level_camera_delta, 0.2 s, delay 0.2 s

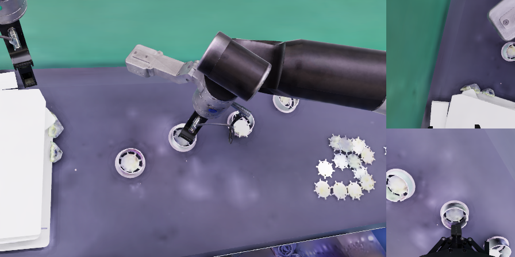R 161 683 240, 0 100 0, 49 0 87, 0. L -128 570 293, 0 100 0, 41 0 -91, 68. Camera 740, 23 92 33, 97 -24 0

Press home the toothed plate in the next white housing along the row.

R499508501501500500500 L499500501500500500501
